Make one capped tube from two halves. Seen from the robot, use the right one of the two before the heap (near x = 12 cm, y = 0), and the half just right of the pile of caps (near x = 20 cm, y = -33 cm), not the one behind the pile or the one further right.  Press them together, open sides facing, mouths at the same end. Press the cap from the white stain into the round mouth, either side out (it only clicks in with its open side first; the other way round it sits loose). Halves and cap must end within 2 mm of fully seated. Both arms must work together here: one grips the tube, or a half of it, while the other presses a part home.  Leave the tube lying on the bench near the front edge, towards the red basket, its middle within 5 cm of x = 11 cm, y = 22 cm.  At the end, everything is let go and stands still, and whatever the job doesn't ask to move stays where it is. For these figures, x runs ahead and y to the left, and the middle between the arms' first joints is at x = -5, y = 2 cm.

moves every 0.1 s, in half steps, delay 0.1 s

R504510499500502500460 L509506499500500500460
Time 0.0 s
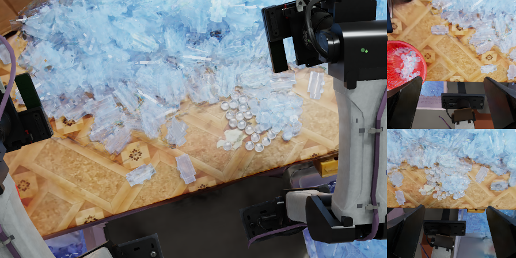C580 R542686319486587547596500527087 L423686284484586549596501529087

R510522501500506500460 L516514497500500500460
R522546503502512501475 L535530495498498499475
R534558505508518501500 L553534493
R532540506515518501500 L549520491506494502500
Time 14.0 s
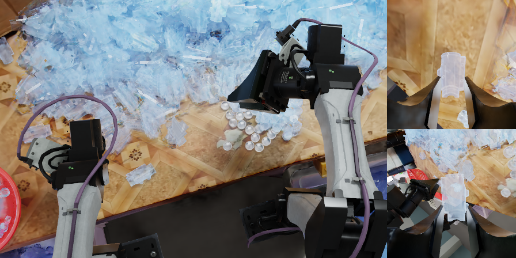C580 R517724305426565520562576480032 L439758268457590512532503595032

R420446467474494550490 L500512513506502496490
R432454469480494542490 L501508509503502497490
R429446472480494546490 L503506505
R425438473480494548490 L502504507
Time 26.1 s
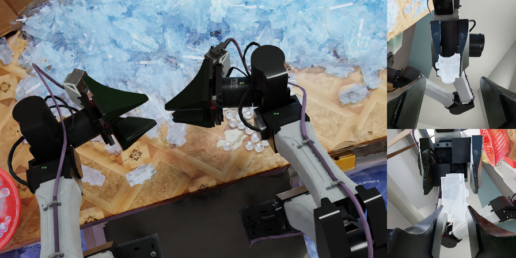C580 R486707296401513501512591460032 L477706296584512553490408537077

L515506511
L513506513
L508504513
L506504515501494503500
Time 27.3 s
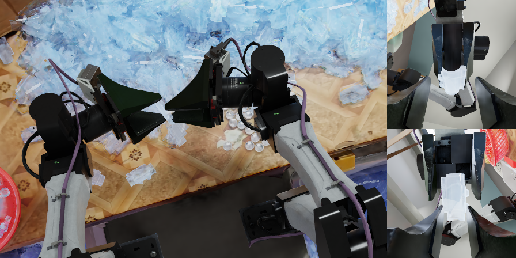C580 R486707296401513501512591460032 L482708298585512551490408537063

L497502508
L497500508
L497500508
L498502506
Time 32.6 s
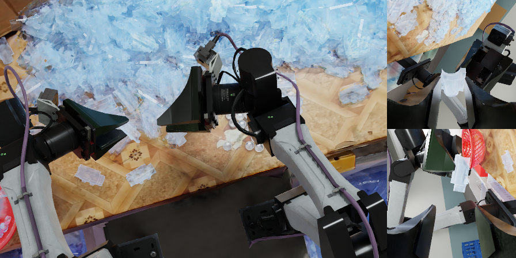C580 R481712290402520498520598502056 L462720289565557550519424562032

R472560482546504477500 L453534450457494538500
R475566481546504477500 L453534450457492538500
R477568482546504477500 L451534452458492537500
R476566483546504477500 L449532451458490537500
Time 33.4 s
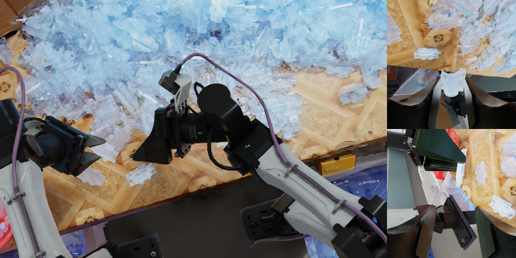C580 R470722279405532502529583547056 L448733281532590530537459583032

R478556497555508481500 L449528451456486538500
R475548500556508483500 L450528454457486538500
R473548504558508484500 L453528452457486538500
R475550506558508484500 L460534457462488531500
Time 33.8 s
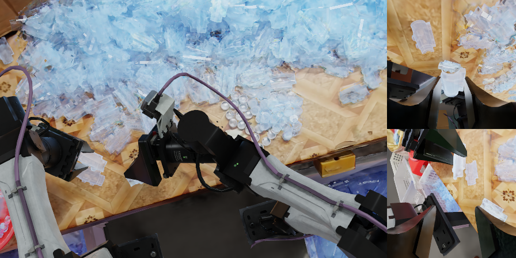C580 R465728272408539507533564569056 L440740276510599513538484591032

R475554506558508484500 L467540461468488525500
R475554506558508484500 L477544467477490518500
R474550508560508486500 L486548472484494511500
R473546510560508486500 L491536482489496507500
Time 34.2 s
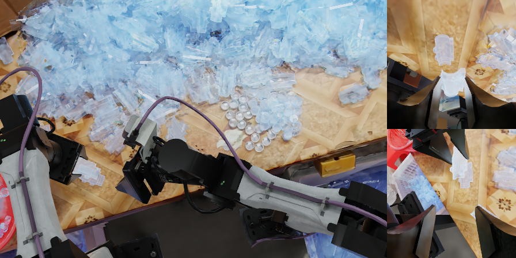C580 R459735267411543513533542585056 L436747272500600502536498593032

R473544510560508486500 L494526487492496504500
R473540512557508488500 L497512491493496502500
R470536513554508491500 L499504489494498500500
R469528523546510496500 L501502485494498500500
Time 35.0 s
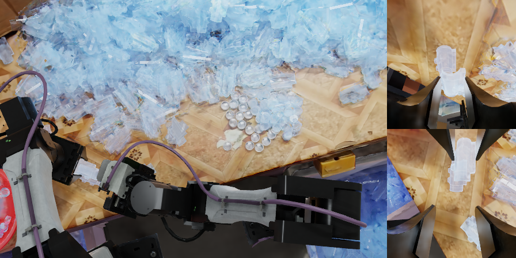C580 R452749264415546526531504595056 L435751273498600503535498594032

R473498523510508508500 L502498482492498499500
R478502522508508507500 L504498482490498499500
R482502521507508504500 L502498482492498499500
R482504521507508504500 L504498482492498499500
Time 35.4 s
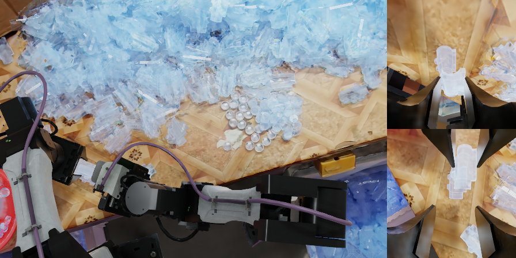C580 R450750265415544527531503595056 L435751273498600503535498594032

R482504521507508504500 L504498482492498499500
R486504523505508504500 L504498482492498497500
R490502522505510504500 L506498483492498497500
R493498521505508504500 L506498483492498497500
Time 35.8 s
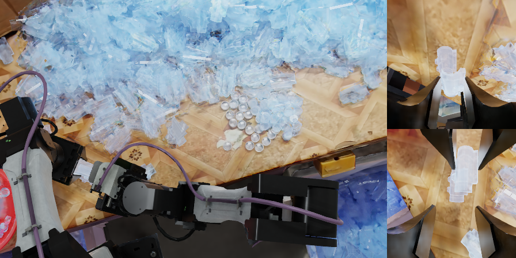C580 R448751265414544527531502595056 L435751273497600503535498594032

R492498518505508504500 L506498483492498497500
R494500519505508504500 L506498483492498497500
R494500517506508502500 L506498483492498497500
R496500518504508501500 L506498483492498497500
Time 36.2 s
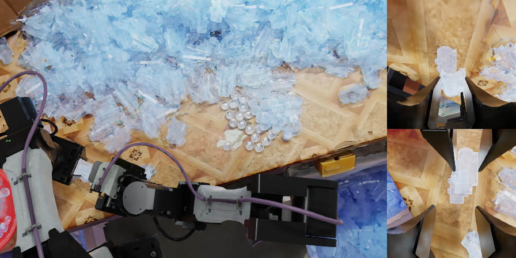C580 R448750265414543527531502595056 L435751273498600503535498594032

R495502520504508501500 L505498485492498497500
R495502520504510501500 L504498487494498498500
R496502518504508501500 L501498490
R496502518504508501500 L500500494
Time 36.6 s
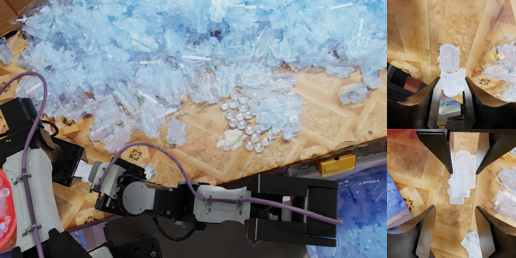C580 R448750265414543527531502595056 L436750272498600501534500594032

R497504520504510501500 L500500494
R496502518504508501500 L502500494
R498504518504508501500 L501500496
R498504518504508501500 L499498496
R496502518504508501500 L499498496
R496504518504508501500 L499498496
R496502518504508501500 L499498496
R496504518504508501500 L499498496
R496502518504508501500
R496504518504508501500
R496504518504508501500
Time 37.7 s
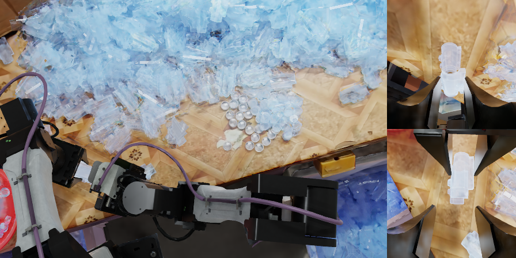C580 R448750265414543527531502595056 L436750271499600499534501594032

R496504518504508501500
R496502518504508501500
R496502518504508501500
R497502516504508501500
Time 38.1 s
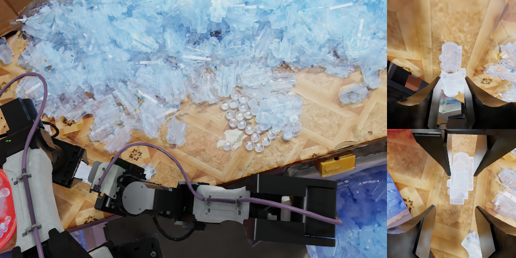C580 R448750265414543527531502595056 L436750271499600499534501594032

R497500516504508501500
R497500516504508501500
R494504517504508501500 L499502502
R490510518504508501500 L500504500
R480520521504508501500 L500510500
R476522521504508501500 L501514498
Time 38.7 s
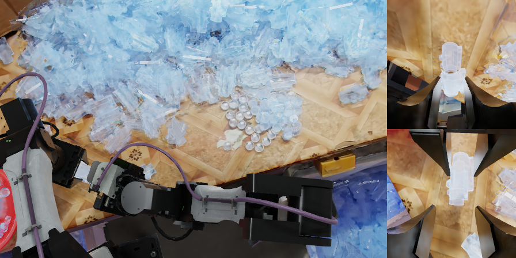C580 R447752266414543527531502595056 L436751271499600499534501594032

R480514521503508503500 L500514500
R482510521505508504500 L497514503
R482508523504508506500 L496514507501500503500
R482512523505508504500 L495516509
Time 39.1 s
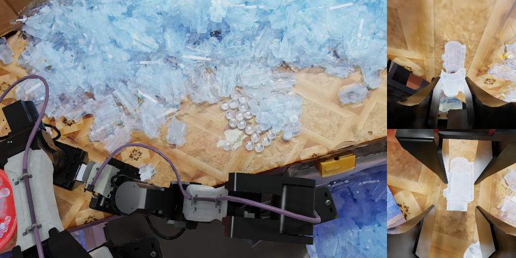C580 R444755266414544527531502595056 L437752269500600497534503594032

R486510523503508503500 L494516511
R487508525503508503500 L495518509
R487508525503508503500 L495518509
R490510524504508501500 L495516509
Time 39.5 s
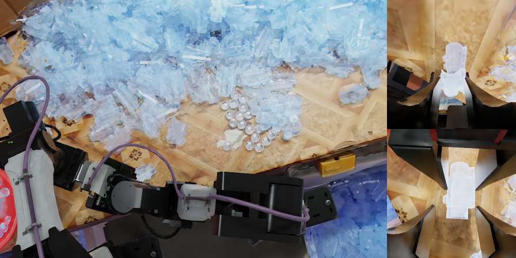C580 R442757266414543528532502595056 L437752269499600497534503594032

R490510522504508501500 L494514511
R493508521504508501500 L494514511
R495506521504508501500 L495514509
R499504521504508501500 L496510507
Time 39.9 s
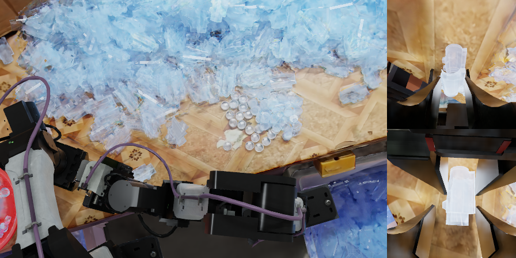C580 R440758267414543528532502595056 L436753269499600497534503594032

R499502521504508501500 L496508507
R499502521504508501500 L497506508
R500504519504508501500 L497506508
R500504519504508501500 L497506508
R502504520504508501500 L496506507
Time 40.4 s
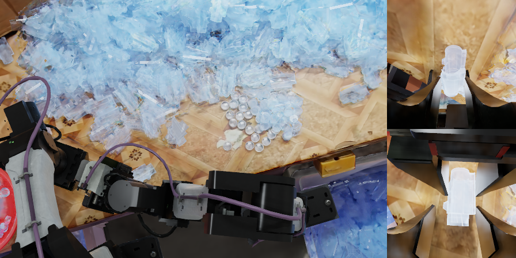C580 R440758267414543528532502595056 L436753269499600497534503594032

R502504520504508501500 L496506507
R502506520504508499500 L496506505
R502506520503508499500 L499504504
R504506520503508499500 L499504504
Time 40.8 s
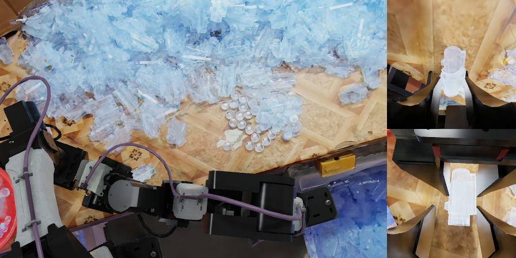C580 R440758267414542528532502595056 L436754270499600498534503594032

R504508520503508499500 L499504504
R504508520503508499500 L499504504
R504508520503508499500 L499504504
R504508520503508499500 L499504504
R504508520503508499500 L499504504
R502506518503506499500 L499504502
R501502511
R498498506
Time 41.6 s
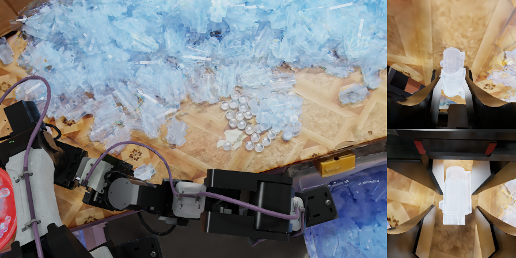C580 R440759269415543530534501594056 L436754270498600498534502594032

R499496504
R499498502
R499498502
R499498502502502501493 L500502500
R499498502502502501493 L500504500
R499498502502500501491 L500506500
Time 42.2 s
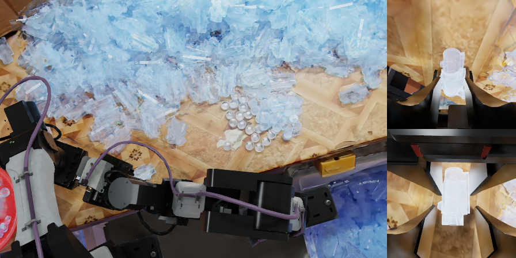C580 R440759269415543531535501594051 L436754270498600498534502594032

R498498499502500501495 L499508502
L499510502
L499510502
L499510502
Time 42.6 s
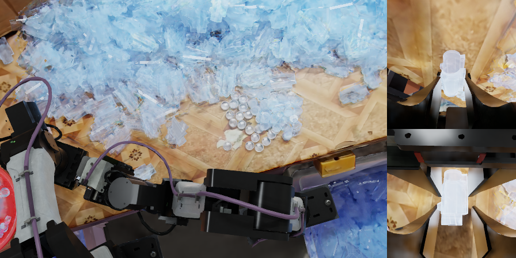C580 R440759269415543531535501594045 L436756270499600498534503594032

L499510502
L499508502
L499506502
L499502504
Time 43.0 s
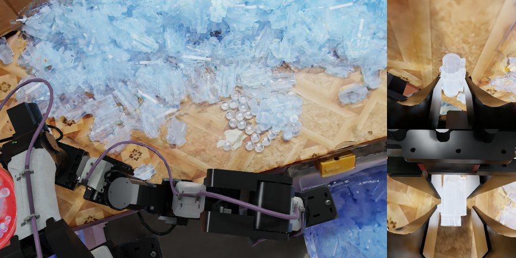C580 R440758270415542532535500594045 L436757270499600498534503594032

hold
hold
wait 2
R500500500500500500495
R500500500500500500495
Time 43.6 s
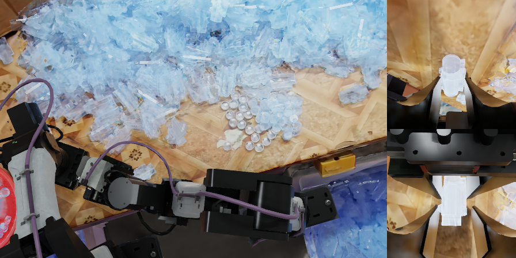C580 R440758270415542532535500594043 L436757270498600498534502594032

R500500500500500500495
R500500500500500500495
R500500500500500500495
R500500500500500500495
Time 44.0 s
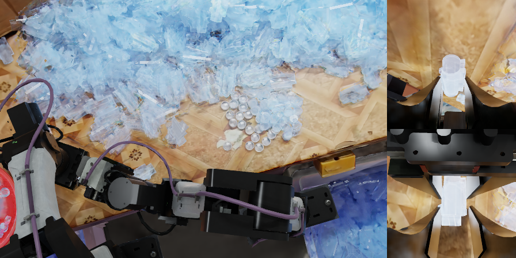C580 R440758270415542532535500594037 L436757270498600498533502594032

R500500500500500500495
R502500501500500500495
R502500501500500500495
R502500501500500500495
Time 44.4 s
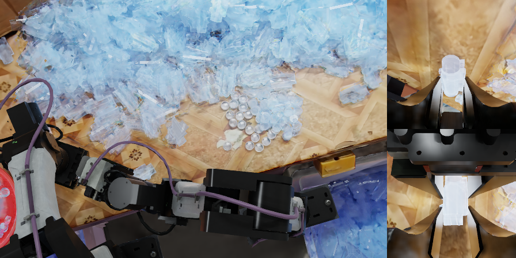C580 R440758270415542532535500594033 L436757271498600499533502594032

R501500498500500500495
R501500498500500500508
hold
hold
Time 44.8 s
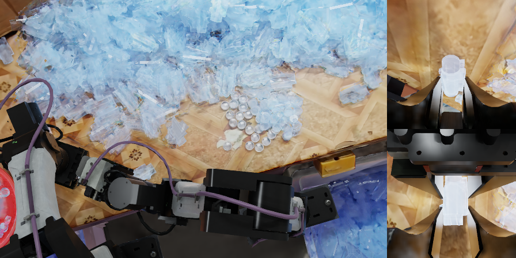C580 R440758270415542532535500594033 L436757271498600499533502594032

hold
L501502498500500500490
L501504496
L501508498
L501510498
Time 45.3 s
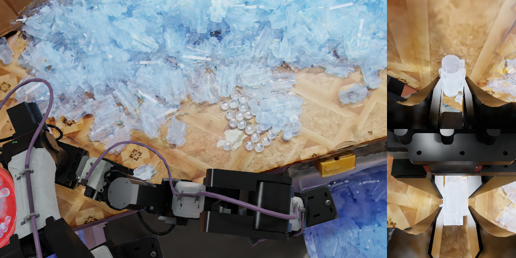C580 R440758270415542532535500594033 L436758271498600499533502594032

L501514498
L501518498
L501522498
L501526498
L501528498
L501532498
L501532498
L499530497
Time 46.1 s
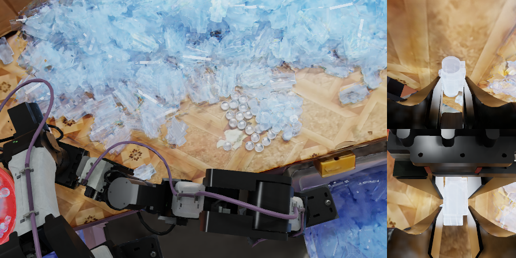C580 R440759270415543532535500594033 L436759271499600498533502594032

R499496502 L499526497
R499494502 L499524497
R499494502 L499522497
R497494501 L499522496
R497494501 L499522496
R498494499 L499522496
R497494501 L499522496
R499496502 L499522496
R499494502 L499522496
R497494501 L499522496
R498496499 L499522496
R497494501 L499522496
R499494502 L499522496
R499494502 L499522496
R497494501 L499522496
R498494499 L499522496
R498494499 L499522496
R499494502 L499522496
R499496502 L499522496
R499496502 L499522496
R499494502 L499522496
R497494501 L499522496
R498494499 L499522496
R498494499 L499522496
R497494501 L499522496
R499496502 L499524496
R497494501 L499524496
R499494502 L499526496
R497494501 L499528496
R499494502 L500530494
R498494499 L500530494
R498494499 L500530494
R497494501 L500530494
R499496502 L500530494
R499494502 L500530494
R499494502 L500530494
R498494499 L500530494
R498494499 L500530494
R497494501 L500530494
R499494502 L500530494
R499494502 L500530494
R497494501 L500530494
R497494501 L500530494
R497494501 L500530494
R497494501 L500530494
R497494501 L500530494
R498494499 L500530494
R498496499 L500530494
R498496499 L500530494
R499496502 L500530494
R499496502 L500530494
R497496501 L500530494
R498496499 L500530494
R498494499 L500530494
R498494499 L500530494
R498496499 L500530494
R497496501499500502490 L500530494499500502520
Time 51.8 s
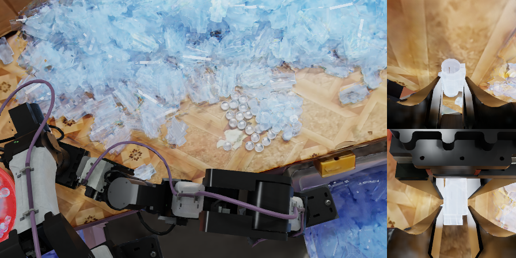C580 R440759270416543532535500594033 L436759271499600498533502594032

R499494502 L500530494499500502520
R500496500 L499526497499500502514
L497512503
L496508507
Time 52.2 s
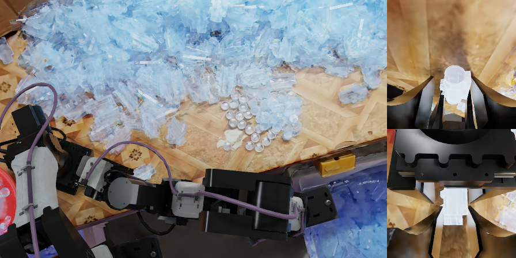C580 R440758270415542533536500593032 L436762270499600497533504594051

L496508505
R501502496 L496502507
R501502496 L494498506
R501502496 L490482509
L486468510
R503496497 L481446513505502504500
R504492495 L479428512505506504500
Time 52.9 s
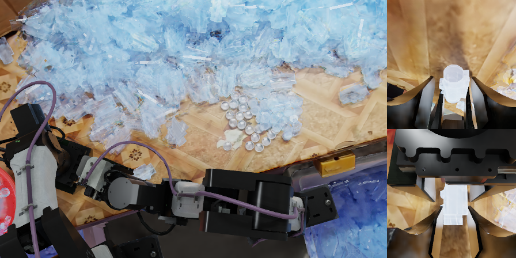C580 R440758270415542533536500593032 L436761271499600497534503594051

R509476492 L477414511508512507500
R513462492 L473404510511518510500
R522450492 L471398511513528513500
R530454491497498491490 L468394513514534515500
